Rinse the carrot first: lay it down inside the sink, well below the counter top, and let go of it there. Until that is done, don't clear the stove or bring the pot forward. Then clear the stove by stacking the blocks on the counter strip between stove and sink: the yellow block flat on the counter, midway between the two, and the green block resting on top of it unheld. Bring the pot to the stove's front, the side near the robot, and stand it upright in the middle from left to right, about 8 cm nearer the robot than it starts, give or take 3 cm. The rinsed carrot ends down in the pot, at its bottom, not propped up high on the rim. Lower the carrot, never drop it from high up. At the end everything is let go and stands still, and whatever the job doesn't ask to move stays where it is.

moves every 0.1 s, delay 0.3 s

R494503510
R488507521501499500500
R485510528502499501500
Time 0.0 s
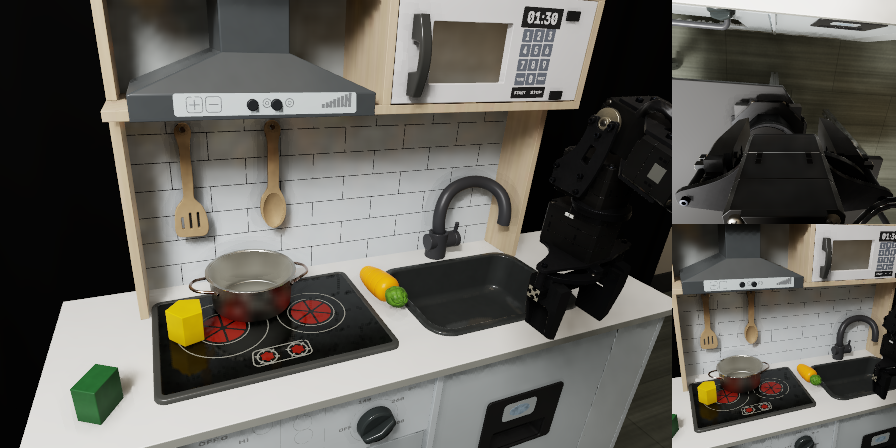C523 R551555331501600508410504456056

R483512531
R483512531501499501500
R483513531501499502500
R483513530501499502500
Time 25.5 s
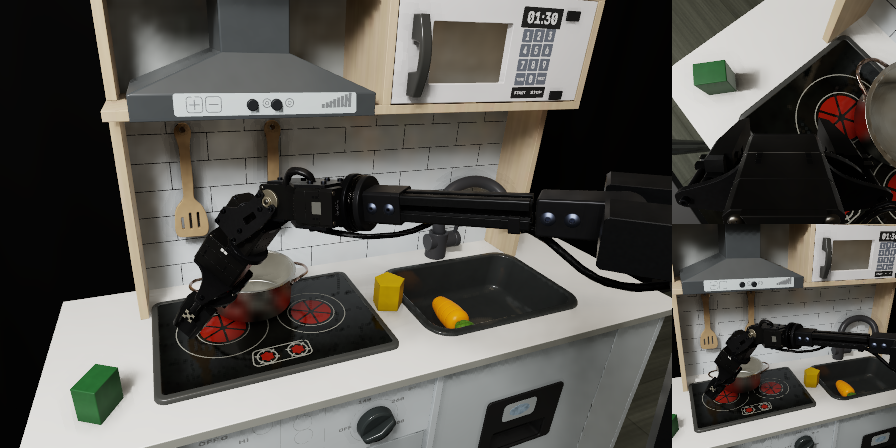C523 R464570348447583516472500404055

R487501491500495500500
R490502491499496500500
R492502493499497500500
R493501494
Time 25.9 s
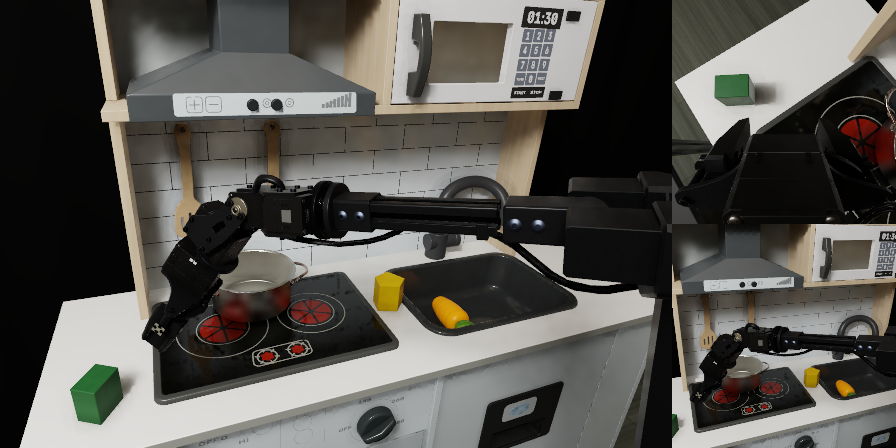C523 R459571345445583513478501402055

R492500494500497500500
R492500493500497500500
R492500493
R495500494
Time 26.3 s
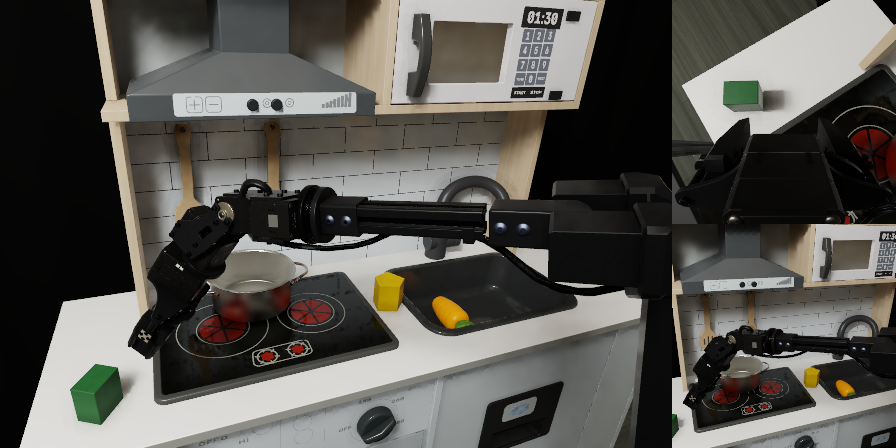C523 R456572343445583511481500402055

R497500497
R499500498
hold
hold
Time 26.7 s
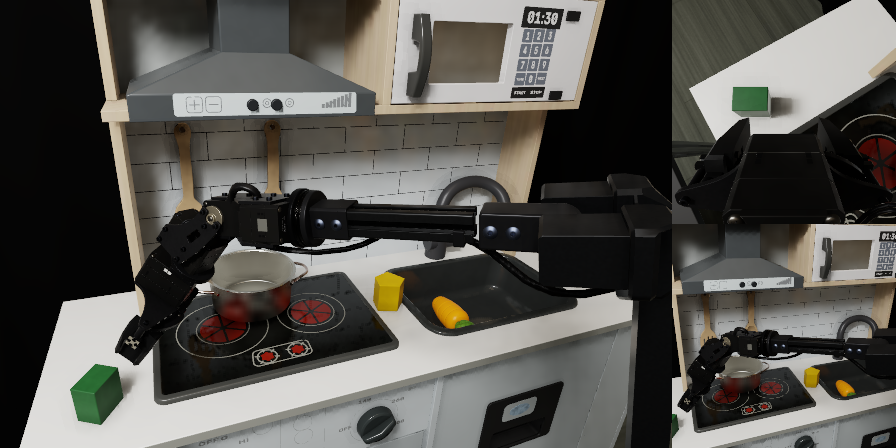C523 R455572342445583510483500401055

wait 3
R494503493500499497500
R489507486499499495500
R486513481498499493500
R484518480498499491500
R485520487499499494500
R487520493500499497500
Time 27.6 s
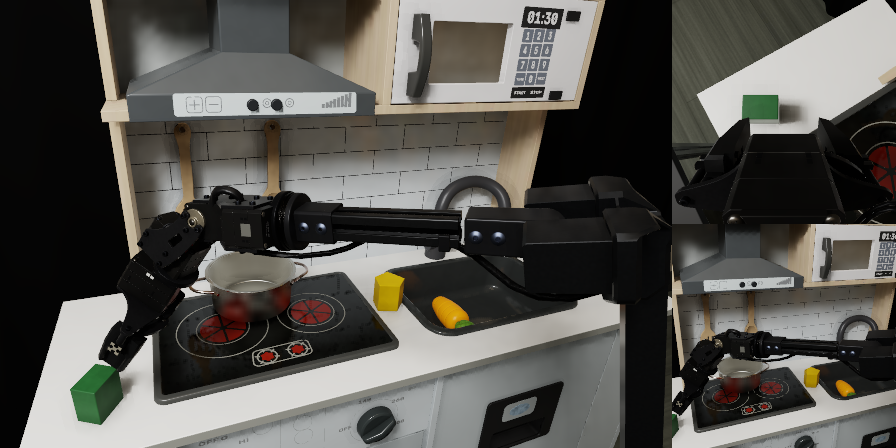C523 R450574338448585509483500401055

R491518500
R492515502
R493512501
R495511501
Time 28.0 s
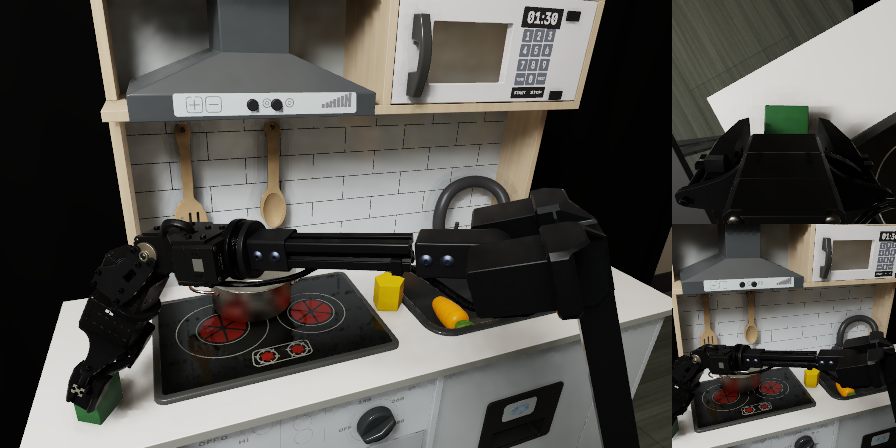C523 R446581334454588507485499401055

R496506501500500500470
R498502501500500500470
R499499501501501500482
R500500500500501500491
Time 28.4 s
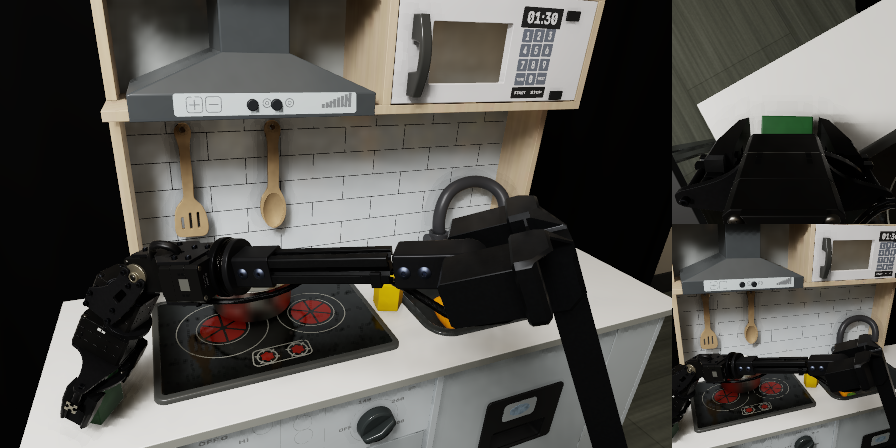C523 R444585334454589507485499401044

R500500500500500500491
R500500500500500500490
R503487503
R506475505
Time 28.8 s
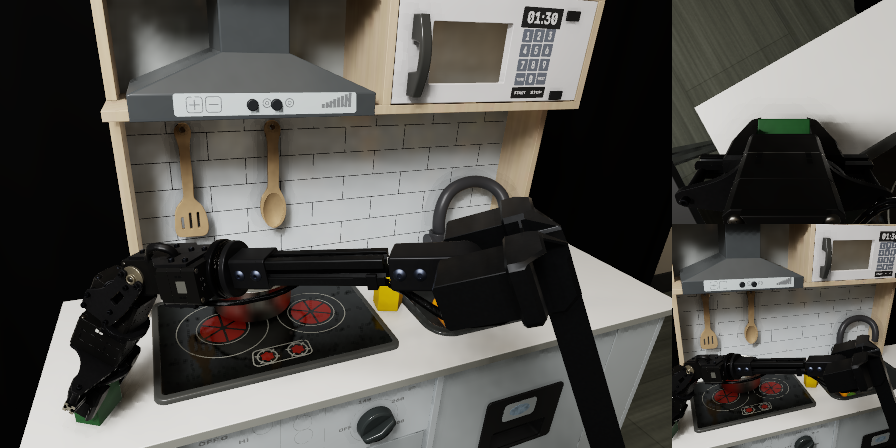C523 R443585335454588507484500401036

R511466507
R515461507
R510470506501500503490
R505484504
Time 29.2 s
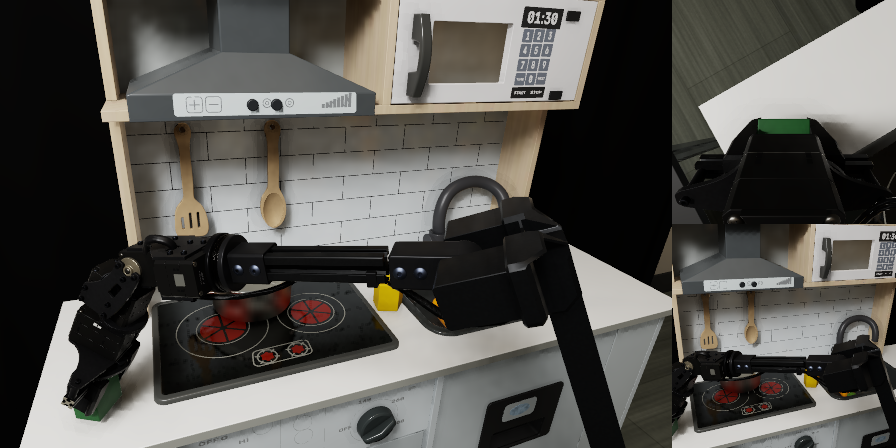C523 R445581334456590506485499401036

R502493501
R502496501
R501496501
R502496501
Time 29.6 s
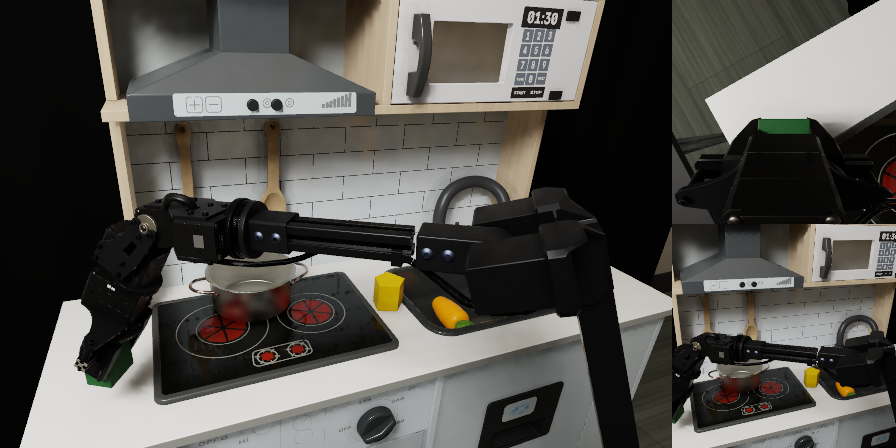C523 R447575336454589507484500401036

R501496500
R501497500
hold
hold
hold
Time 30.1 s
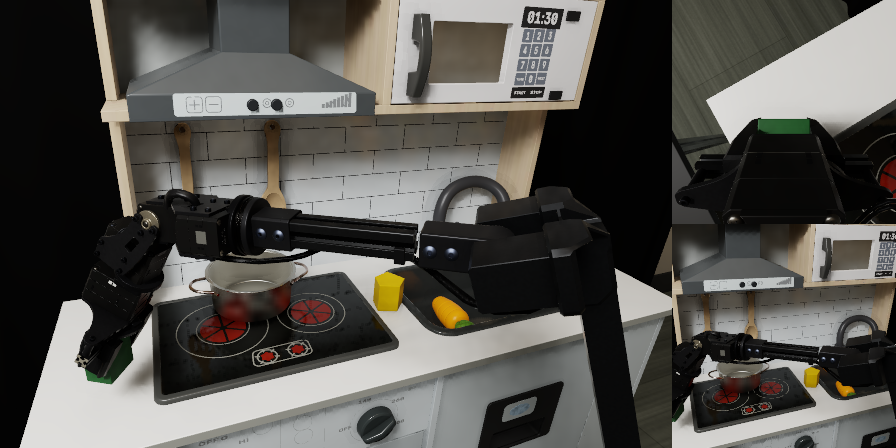C523 R447574336454588507485500401036

hold
R509498506500502500490
R519497513500504500490
R525493519500506500490
R527491521500507500490
R527491520501507501490
R528492520501508501490
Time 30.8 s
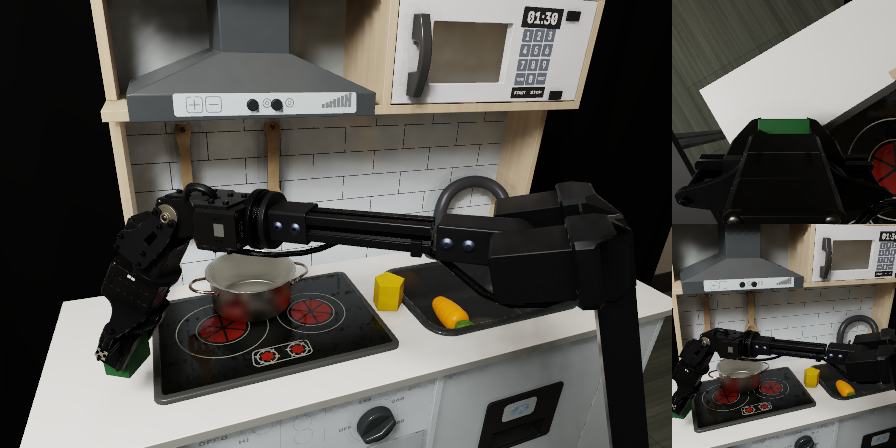C523 R453573340455589509480500402036

R529491521500509501490
R529491522501509501490
R529492521501510501490
R529493521501510501490
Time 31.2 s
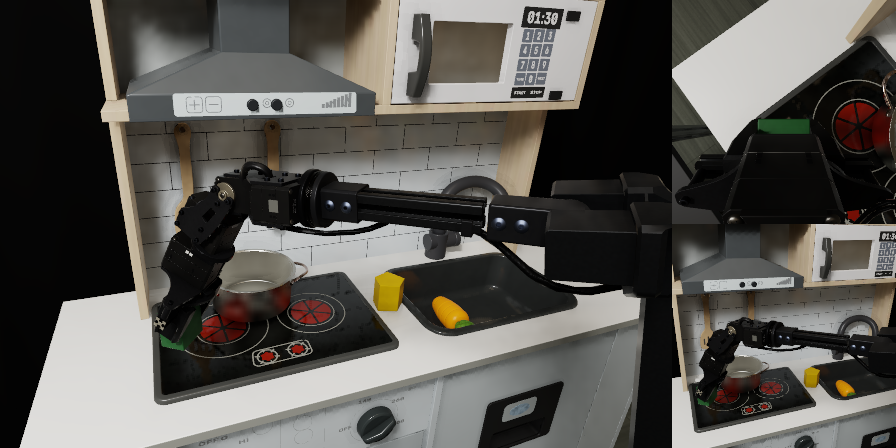C523 R465570348457589513471500404036

R530493521501511501490
R530493521500512501490
R530492521501511500490
R529492521501512500490
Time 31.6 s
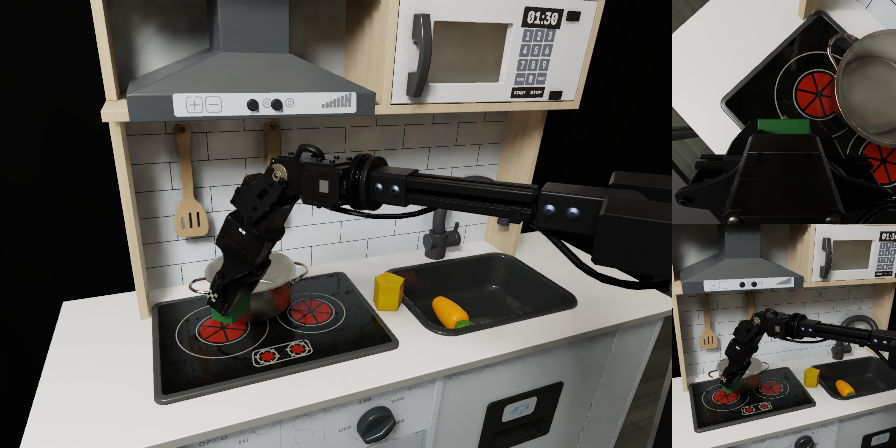C523 R476567355458589519459500409036

R529493521500512500490
R530494521500512500490
R530496521500512499490
R530496520500511499490
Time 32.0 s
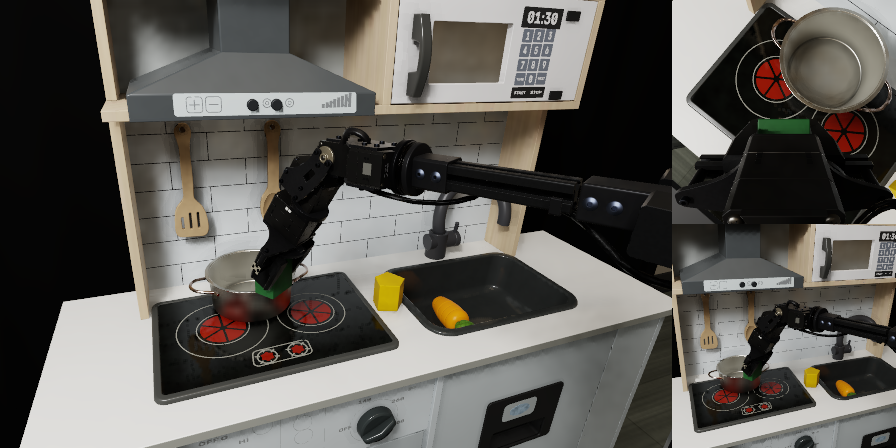C523 R487564363460588525447500415036

R530497520500511500490
R531499520500511500490
R531502521500510499490
R530505522500510499490
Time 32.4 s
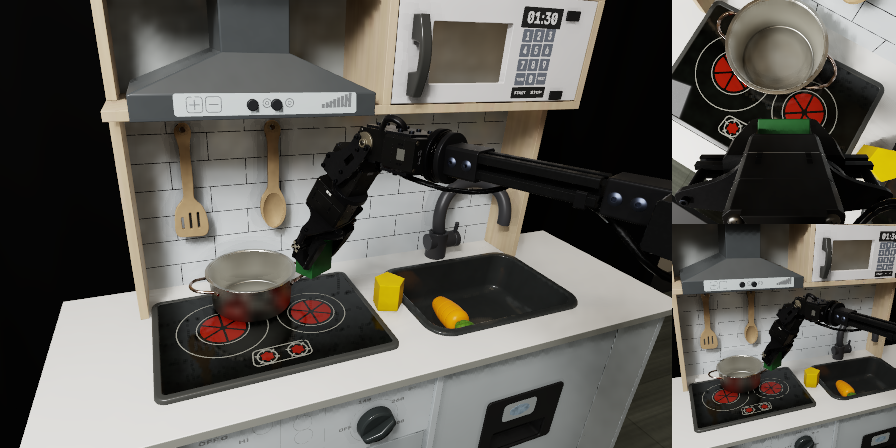C523 R498562371464588531435500424036

R529509521500509500490
R528512521500508500490
R526514519499507500490
R522515517499506500490
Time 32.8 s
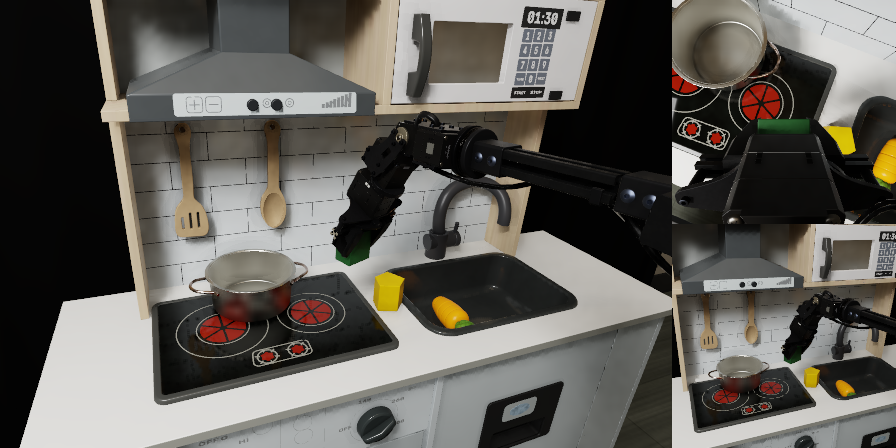C523 R510563378469588535426500433036

R517514513499504500490
R512517510
R508518507499502499490
R505517505
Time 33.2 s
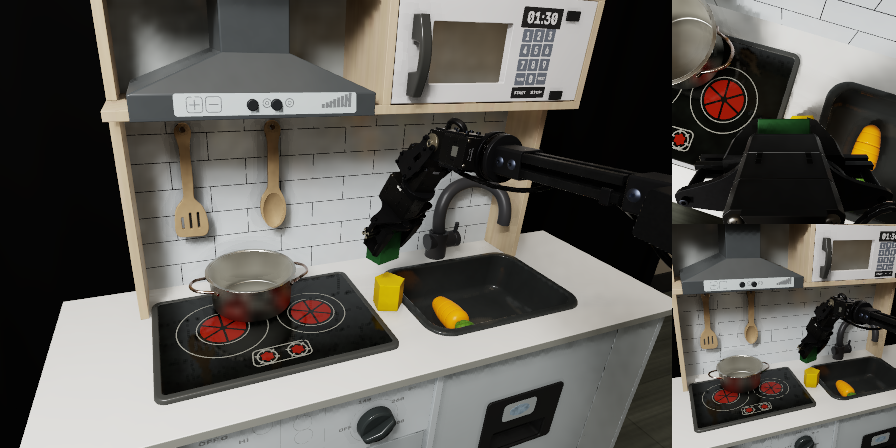C523 R519565384471588538421500438036

R503514504
R503511504
R501511503
R500513502
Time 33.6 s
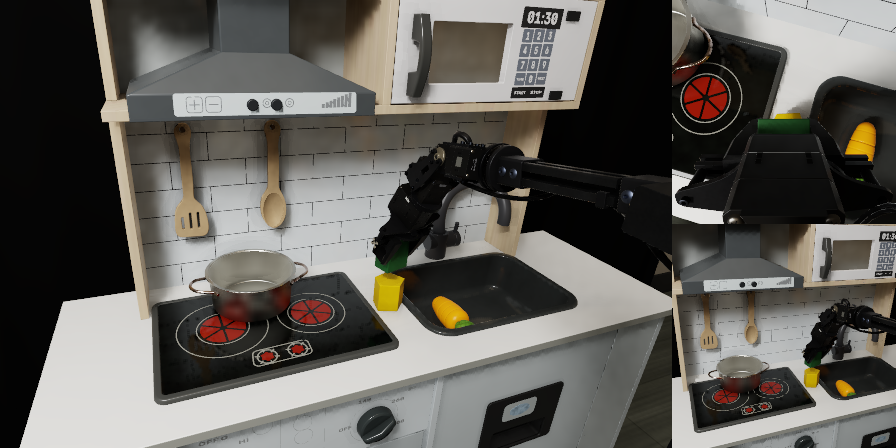C523 R521569386471588538421501439036

R500514501
R500513502
R500510502
R500507502
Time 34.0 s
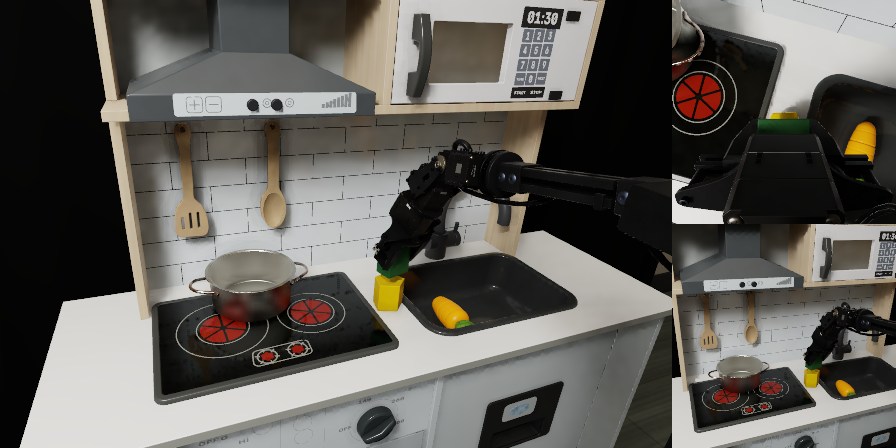C523 R521572386471588538420501439036

R499506501
R499506501
R500505502
R500505502
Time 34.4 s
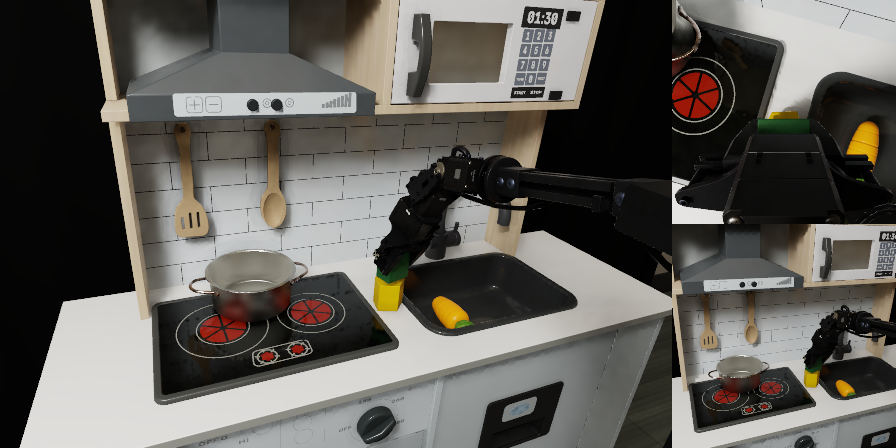C523 R521573386472588538420500439036

R499504501
R499502501
hold
hold
hold
